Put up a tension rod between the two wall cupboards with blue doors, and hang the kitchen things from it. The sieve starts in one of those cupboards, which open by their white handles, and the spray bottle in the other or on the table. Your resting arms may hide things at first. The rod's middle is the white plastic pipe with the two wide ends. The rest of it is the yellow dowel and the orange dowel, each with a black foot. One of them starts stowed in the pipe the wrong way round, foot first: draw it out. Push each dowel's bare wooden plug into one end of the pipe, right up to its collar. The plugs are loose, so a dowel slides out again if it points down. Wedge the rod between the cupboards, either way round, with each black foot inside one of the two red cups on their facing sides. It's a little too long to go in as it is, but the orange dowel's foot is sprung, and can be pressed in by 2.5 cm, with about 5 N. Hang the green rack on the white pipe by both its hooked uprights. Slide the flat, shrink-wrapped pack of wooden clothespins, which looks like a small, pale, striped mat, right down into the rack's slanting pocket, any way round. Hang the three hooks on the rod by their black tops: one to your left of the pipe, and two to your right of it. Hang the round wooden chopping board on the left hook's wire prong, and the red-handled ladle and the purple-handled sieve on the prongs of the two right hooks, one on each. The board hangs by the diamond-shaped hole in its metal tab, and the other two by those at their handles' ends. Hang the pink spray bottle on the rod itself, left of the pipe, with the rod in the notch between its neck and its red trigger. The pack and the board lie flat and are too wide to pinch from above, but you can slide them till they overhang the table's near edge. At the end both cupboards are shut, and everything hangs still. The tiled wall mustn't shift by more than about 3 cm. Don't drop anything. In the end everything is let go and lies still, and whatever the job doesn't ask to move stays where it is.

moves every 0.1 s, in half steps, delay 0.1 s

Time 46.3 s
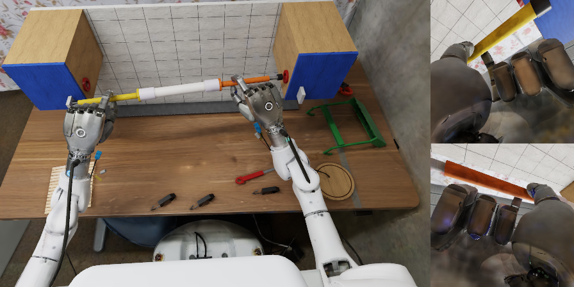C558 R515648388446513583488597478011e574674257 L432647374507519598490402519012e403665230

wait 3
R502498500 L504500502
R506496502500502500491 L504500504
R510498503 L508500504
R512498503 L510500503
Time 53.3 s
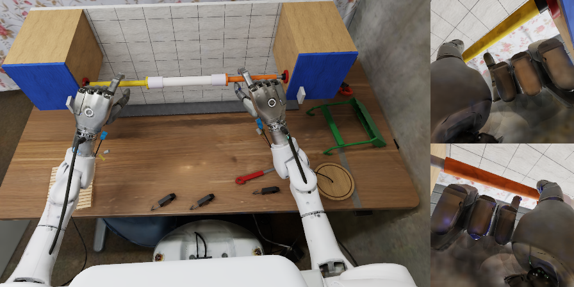C558 R520647393455512589486597479034e572675256 L437647388519518596492402520035e402665246

R522496455 L488490451
R527496451 L491492445
R516498471 L494494468
R511498477 L495494476
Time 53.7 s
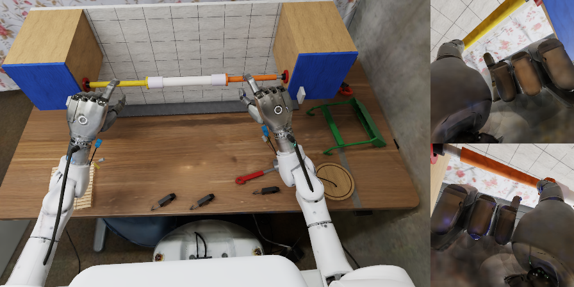C558 R523647386455513589486597479034e574675249 L436646381519518597492402520035e401665240

R511496477 L495494474
R513496475 L495496472
R511496481 L495496478
R509498484 L497496482
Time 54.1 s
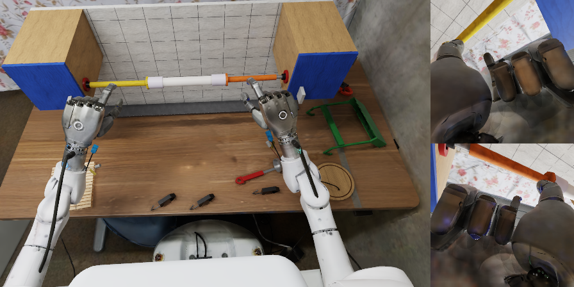C558 R526646381456513589486597479034e576674245 L434645376519518597492402520035e400664235

R507498484 L497496484e509504482
R507498484 L497496484e509504482
R507496486 L497496484
R507496488 L499498484
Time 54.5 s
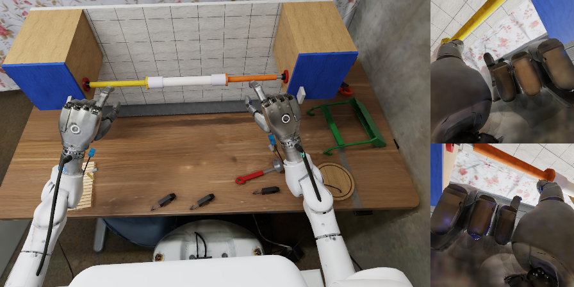C558 R527646378456513589486597479034e577674242 L434644373518518597492402520035e401664232

R504498492 L501500490
R502498496 L500500496
hold
hold
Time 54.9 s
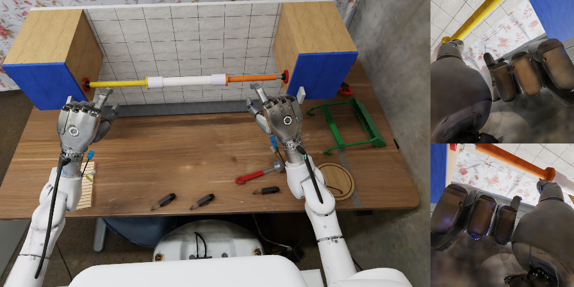C558 R528645377456513589486597479034e577674241 L434644371518518597492402520035e400663229

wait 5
R480520505490498495500 L487502473490504497500
R457538510482496491500 L473504447480508493500
R446544507481496489500 L465506434478508493500
R464526502488496493500 L478506459488504497500
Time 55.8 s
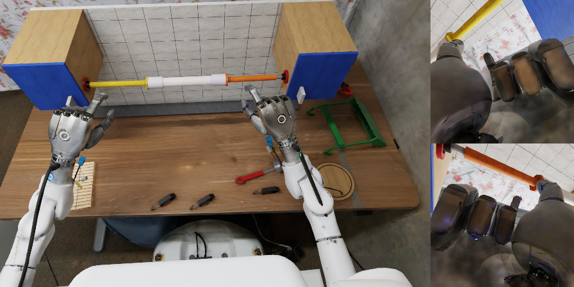C558 R522652379455524586492595469034e577674241 L430644363524527593488405530035e397658222

R466524502488496495500 L476510461486504497500
R456540506482496491500 L471514448480508493500
R446544503479494489500 L463518438478508493500e489462443
R446542497481494489500 L461520440480508491500e493464450
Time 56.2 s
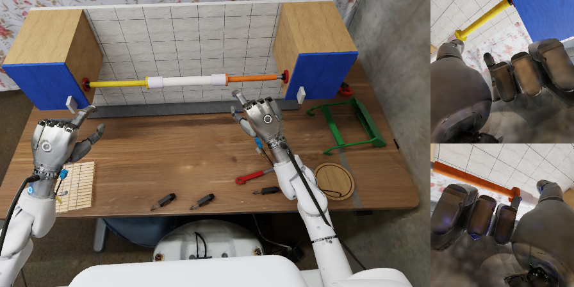C558 R515659380455535582498591460034e577674241 L426646355530535589486410540035e394652213

R448540493481494489500 L459520440481510489500
R448544493481494489500 L457524442478510491500
R452542490481494487500 L455524442480510491500
R455544484481494487500 L455524442483512489500
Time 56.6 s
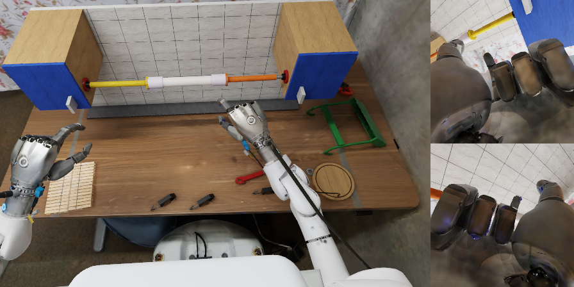C558 R505670379456553573508583445034e575674241 L418650341541544579482418555035e391643205

R455542482483494487500 L455524442483512487500e491476484
R455548476481494487500 L451534447485514487500e490490505
R457550472479494487500e506498502 L446542455487516485500
R463544474481496487500e508498502 L448538469489514487500
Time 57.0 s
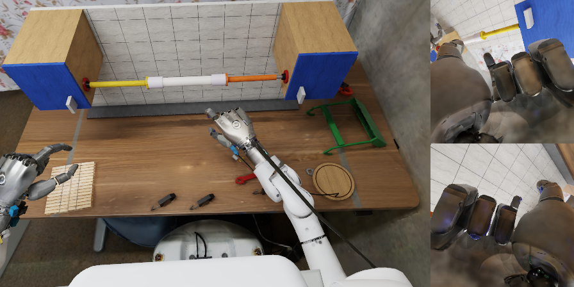C558 R498679375459565564517574435034e575674241 L411654330554547570482425564035e388639203

R467546470483494485500 L469524486492506494500e501520522
R468546464483494485500 L486512499e518532507
R472546464483494487500 L494500504
R472546461481494487500 L496498504
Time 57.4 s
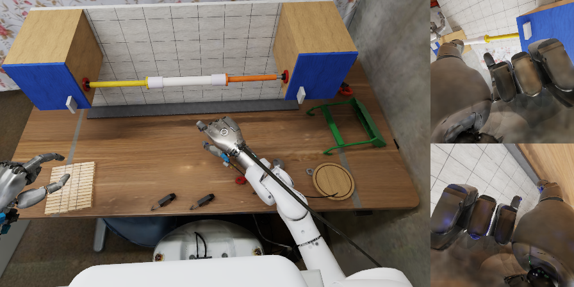C558 R492690368466579551528561426034e576674241 L406658327559547566481429568035e388641207

R476550457481496485500 L498504500
R478544457483496487500 L498504500
R480544453483494487500 Le510516503
R485544449481494485500 Le512516503
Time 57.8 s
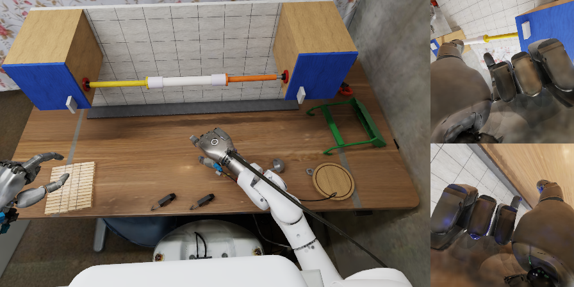C558 R489699361472587541535548420034e575674240 L406658327559547565481429568035e388642207

R486540451483494485500
R491534445483494483500
R493534440479494481500
R493524448483496485500
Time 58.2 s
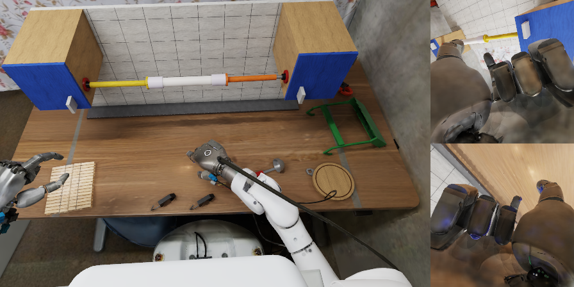C558 R488709348485596525544529415034e575674239 L406658328559547566481429568035e389643208

R497514446485496485500
R501510442483496485500e506498498
R499508444485494487500e506498502
R499502472492496492500
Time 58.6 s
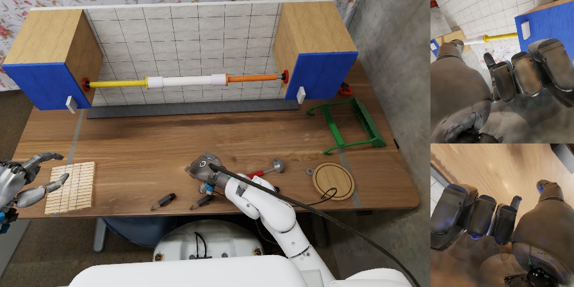C558 R488712337495599513548514414034e574674238 L406658328559547566481429568035e389644208

R497500478494498494500
R501500474494498494500
R499498474494498494500
R499500478494498494500
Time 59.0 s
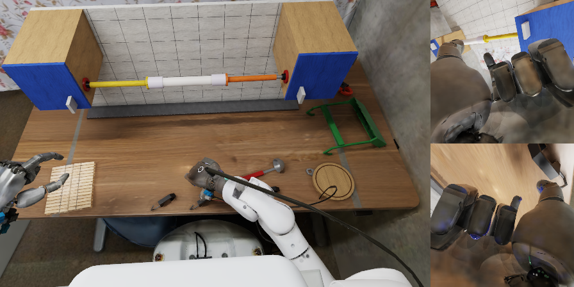C558 R489713333499600509550508414034e575674238 L406658328559547566481429568035e389644208

R497500482494498496500
R497498486496498498500
R499498486496498496500
R499500486
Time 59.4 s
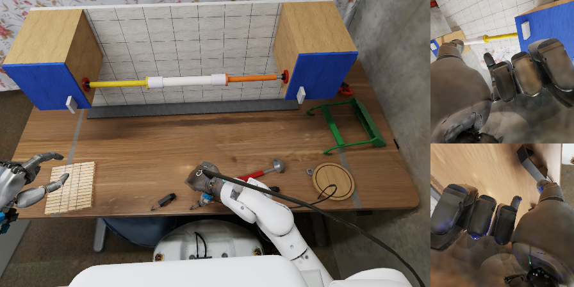C558 R490713329503600505551502414034e574674238 L406658328559547566481429568035e389644208

R497498486496498498500
R498498492
R496498498
R496498502
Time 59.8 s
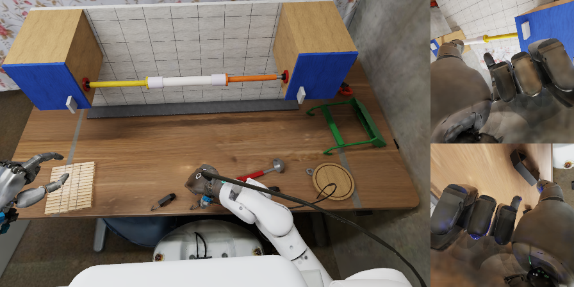C558 R490713327504600503552500415034e574674238 L406658328559547566481429568035e389644208

hold
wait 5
R498524498
R496550496
R499558490
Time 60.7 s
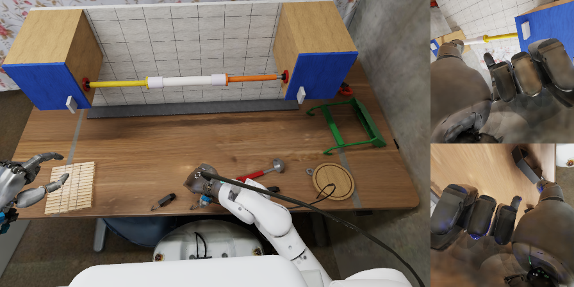C558 R488717328504600504552502415034e574674238 L406658328559547566481429568035e389644208

R499552490
R500534494
R502526494
R502514496
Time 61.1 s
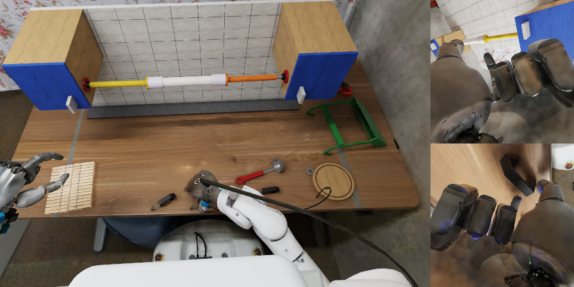C558 R488724327504600503552501415034e574674237 L406658328559547566481429568035e389644208

R502508496
R502502498500502500464
R502502498500502500464
R500502496500500500491
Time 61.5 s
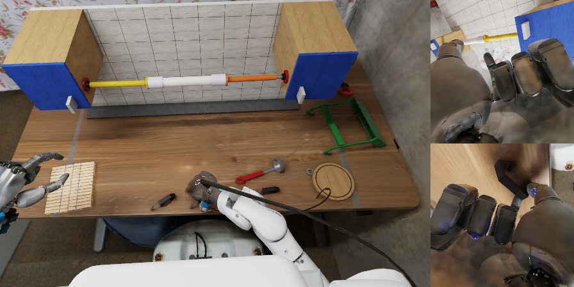C558 R488725327504600503551501414010e574674236 L406658328559547566481429568035e389644208

R500500498500500500492
R500500498500500500492
R500480498
R502460500
R498436504
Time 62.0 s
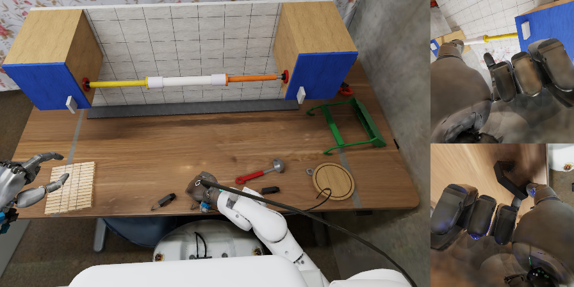C558 R489723325504600502552500414010e574674236 L406658328559547566481429568035e389644208

R500424508
R497446510
R499476510
R502496504
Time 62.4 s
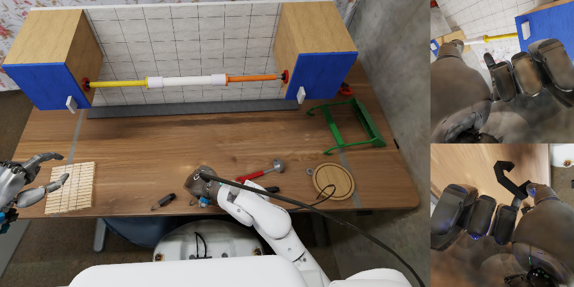C558 R488713326504600503552500414010e573674238 L406658328559547566481429568035e389644208

R500496504
R500496504
R500496504
R500496504
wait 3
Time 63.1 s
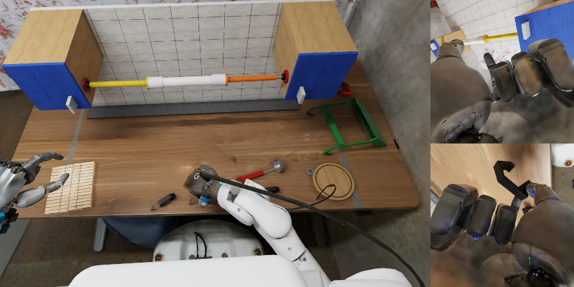C558 R488712326504600503551501414010e575674239 L406658328559547566481429568035e389644208

hold
R517482517514492495492
R534464534527482489492
R544454544533480486492
R546454548535480486492
R544454546535480488492
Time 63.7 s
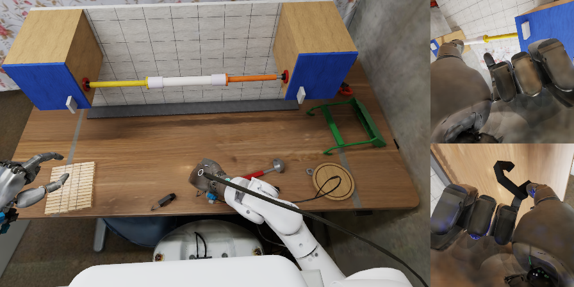C558 R495704333510596525563513424010e583672242 L406658328559547566481429568035e389644208

R546454544533480486492
R546454544533480486492
R546454546533480486492
R548456547533482486492
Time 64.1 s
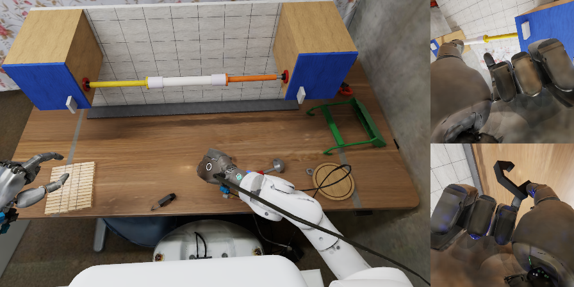C558 R503695342513587548575523438010e594666246 L406658328559547566481429568035e389644208

R548454547533482486492
R546456542533480486492
R546458540533480486492
R548460541531480486492
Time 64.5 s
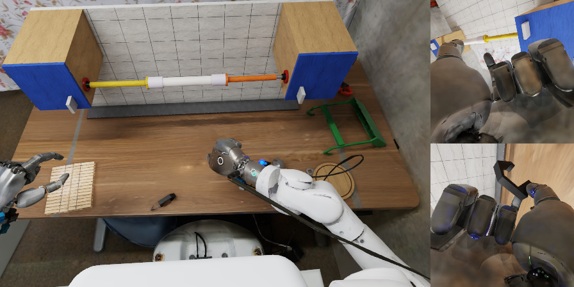C558 R511687350512574567584528453010e604659248 L406658328559547566481429568035e389644208

R548460541531480486492
R548460543531482486492
R548462543531482486492
R548460543531482486492e540444494
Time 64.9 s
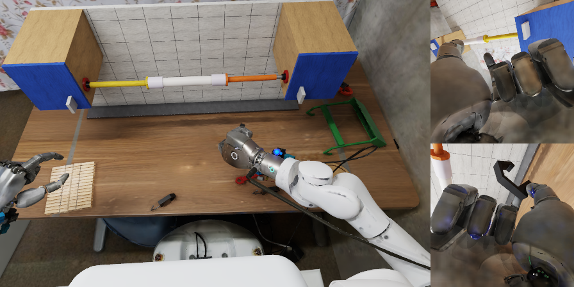C558 R519677359507555583592529473010e613649248 L406658328559547566481429568035e389644208

R550462543531482488492e534446494
R550462543531482486492
R550466541531482486492
R548462543531480488492
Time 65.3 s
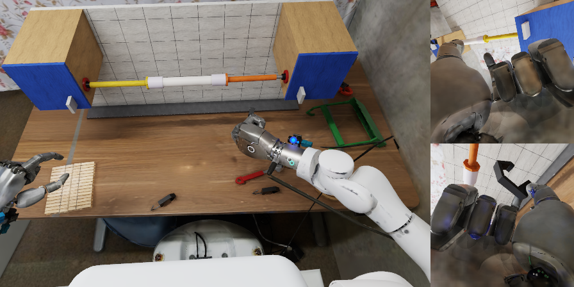C558 R528667368497531595597522496010e619640247 L406658328559547566481429568035e389644208

R548464545529482487492
R550462547531482486492
R548460545531482486492
R550458547533482488492
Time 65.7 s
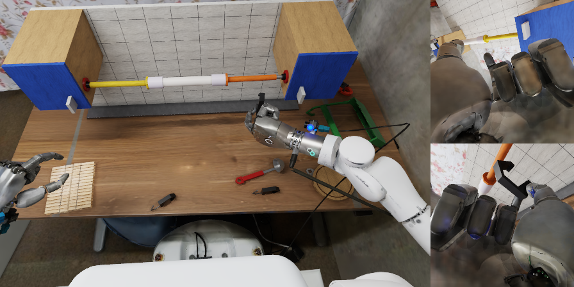C558 R535660375486512598598514512010e621636248 L406658328559547566481429568035e389644208

R550456549533482488492
R532478532518490493492
R513494515
hold
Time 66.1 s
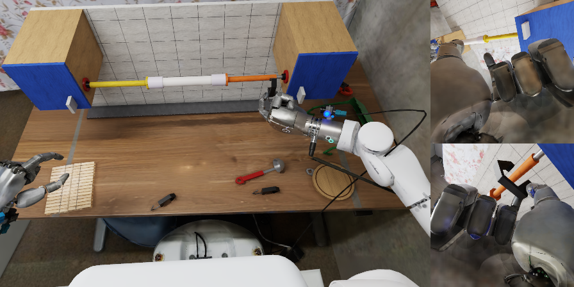C558 R543653383477496597597504523010e621636252 L406658328559547566481429568035e389644208

hold
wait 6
R496502508500502502492
R491504516
R493504526
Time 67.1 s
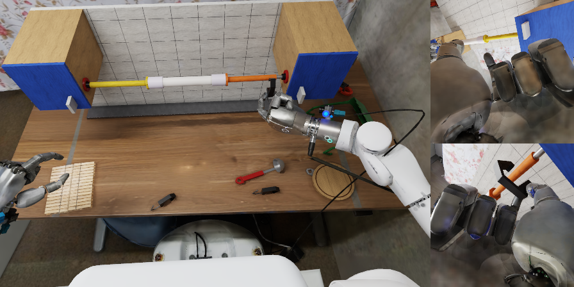C558 R542654384477496597597505523010e620636254 L406658328559547566481429568035e389644208

R496502532
R498500532
R498500530
R499502524
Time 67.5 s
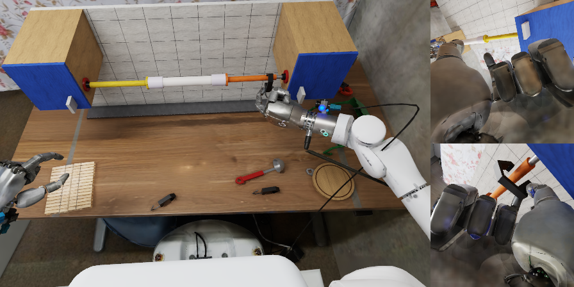C558 R541654389477496597597505523010e619638258 L406658328559547566481429568035e389644208

R499502520
R499508514
R499512512
R500510508
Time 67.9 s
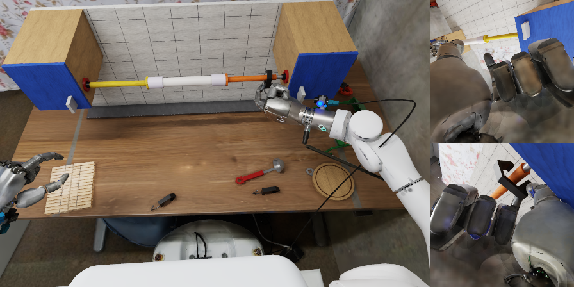C558 R541655392477496597597505523010e618639262 L406658328559547566481429568035e389644208

R502512506
R502514506
R502518504
R502512502
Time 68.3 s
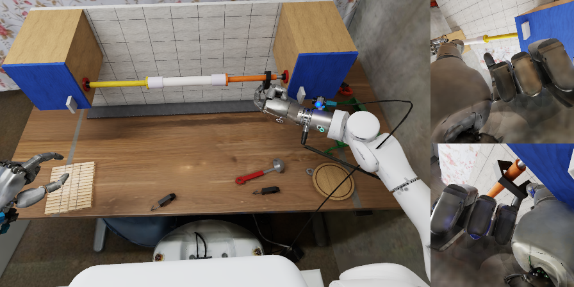C558 R541657393477496597597505523010e617640262 L406658328559547566481429568035e389644208

R502506502
R502502502500502502527
R502502502500502502527
R502502502500502500520e504494500
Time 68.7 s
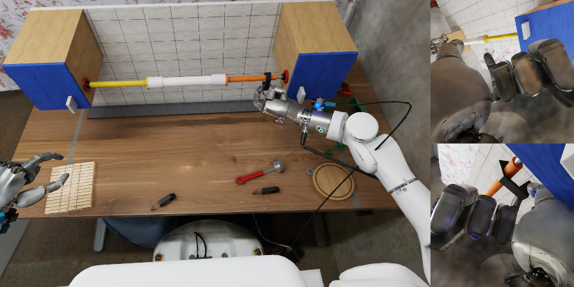C558 R540658393477496597597506523029e617641263 L406658328559547566481429568035e389644208

R506504502e504492500
R506504502
R506502504
R506502504
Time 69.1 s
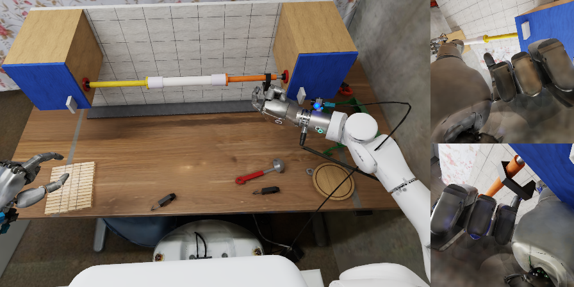C558 R540658393477496597597505523032e617640262 L406658327559547566481429568035e389644208

R506502504
R506504502
R506504502
R506502504
R506502504
R506502502
R506504502
R506502504
R506502504
R506502502
R506504502
R506502504
R506502504
R505504484
R504504466
R501504444
R498506430
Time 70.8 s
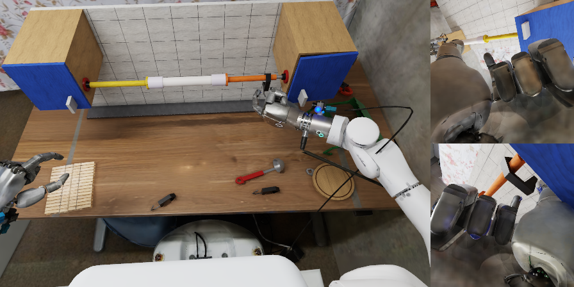C558 R541658389478496598597505522032e619639258 L406658327559547566481429568035e389644208

R493504436
R499502444495508512500
R511500450493518522500
R516506461491522526500
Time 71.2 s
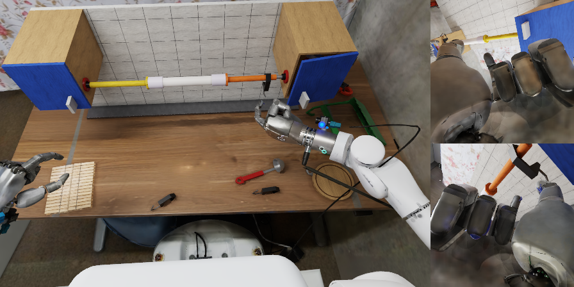C558 R542658379484497599598510516032e621637248 L406658327559547566481429568035e389644208

R521506475491524528500
R521504483489526527500
R521508483489526527500e486514455
R519512483489526525500e486514459
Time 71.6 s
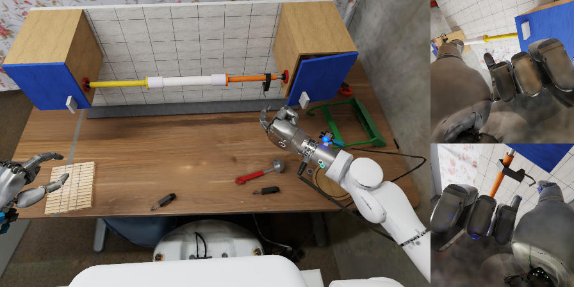C558 R548660375503503600596528496032e618641236 L406658327559547566481429568035e389644208

R521518485487524525500
R519524485485524525500
R521528487485524525500
R517534485483524525500
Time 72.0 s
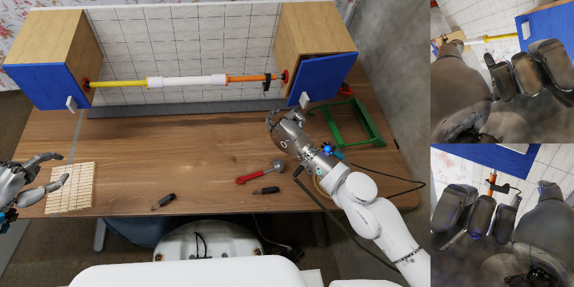C558 R554664373521514597587542475032e615644229 L406658327559547566481429568035e389644208

R517536483483524525500
R513540481483524523500
R511544481481524523500
R507548476479522523500
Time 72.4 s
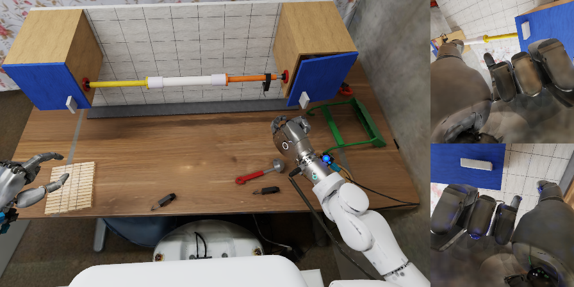C558 R560675370536533587571551451032e609649223 L406658327559547566481429568035e389644208

R505550474479522523500
R501554472477522521500
R498556470475520521500
R492556468475520521500
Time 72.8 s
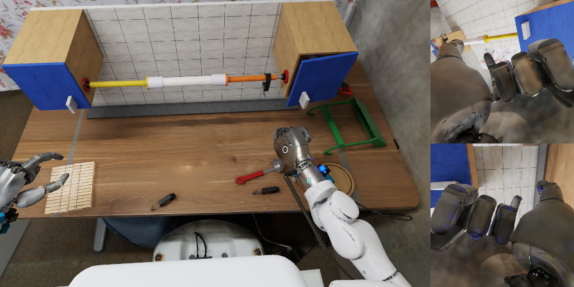C558 R563687365543553573554549432032e604653219 L406658327559547566481429568035e389644208

R490554467477520521500
R482554465475518521500
R480554465475516519500e482514499
R481528479485510511500e490508501
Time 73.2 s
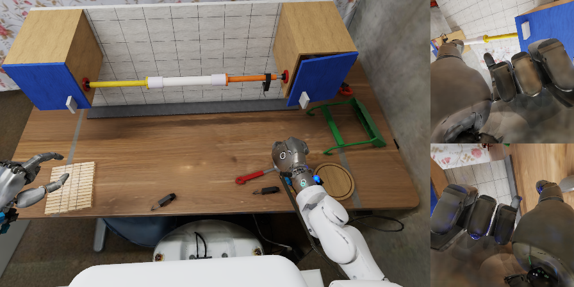C558 R562698358545569557539542418032e599656218 L406658327559547566481429568035e389644208

R475526475483510511500
R470536464477512517500
R473522477485508513500
R469514476483508511500
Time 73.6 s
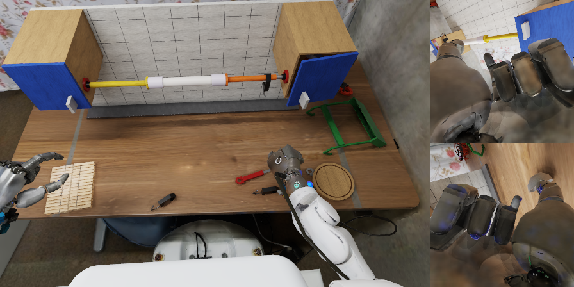C558 R559706352543580542529532410032e596658218 L406658327559547566481429568035e389644208

R458522464473510515500
R444516461473510517500
R447504471479508513500
R453498478483506511500
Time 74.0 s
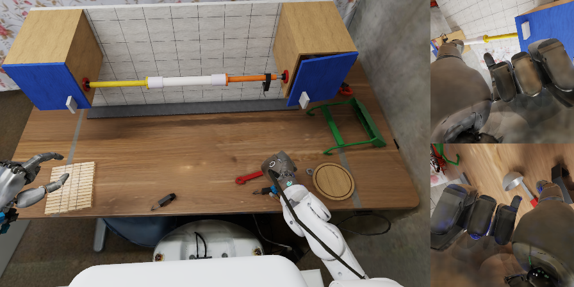C558 R551712343538590521519515403032e592663220 L406658327559547566481429568035e389644208

R471494488492502508500
R474494493494502508500
R475498487490502507500
R473496489492502508500
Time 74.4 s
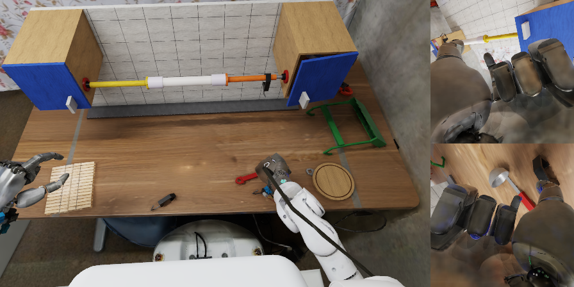C558 R547713340535593512517507402032e588665222 L406658327559547566481429568035e389644208

R476494493494502506500
R478496493496502506500
R480494495496502506500
R482496493494502506500
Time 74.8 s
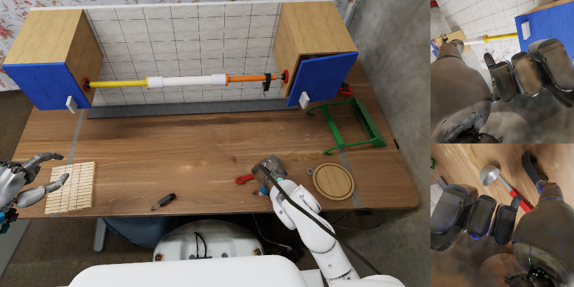C558 R544714338533594507515502401032e586667224 L406658327559547566481429568035e389644208

R482494495496502504500
R484494497
R486494499
R492494502
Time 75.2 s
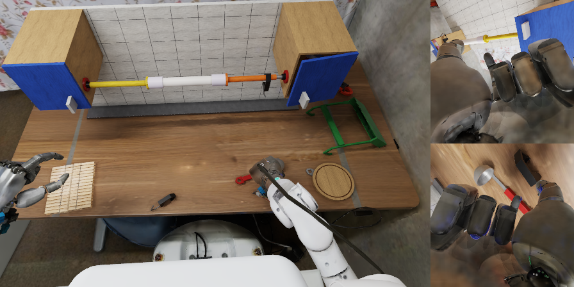C558 R542714337532595505514500401032e585668225 L406658327559547566481429568035e389644208

R494494502
R494494502
R494494502
R496496500
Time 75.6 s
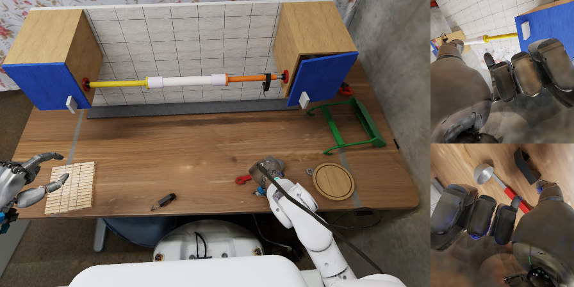C558 R542713337531595505514501401032e585668225 L406658327559547566481429568035e389644208

hold
hold
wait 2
R504526498
R510550499
